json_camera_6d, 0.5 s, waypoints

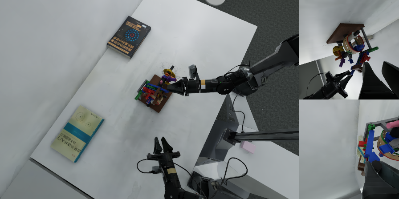R 95 -53 700, -96 5 29, 28 41 87, 15. L 45 183 675, -21 -71 67, -93 -6 -35, 27. Camera 876, 0 -26 -97
{"right": {"position": [0.095, -0.053, 0.700], "rotation": [0.081, -0.910, 0.408, 0.285, 0.413, 0.865], "gripper": 0.015}, "left": {"position": [0.045, 0.183, 0.675], "rotation": [-0.294, 0.700, 0.650, -0.933, -0.064, -0.353], "gripper": 0.027}}

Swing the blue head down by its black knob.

{"right": {"position": [0.112, -0.032, 0.747], "rotation": [0.084, -0.905, 0.417, 0.291, 0.423, 0.858], "gripper": 0.000}, "left": {"position": [0.045, 0.183, 0.675], "rotation": [-0.297, 0.699, 0.650, -0.933, -0.067, -0.355], "gripper": 0.026}}
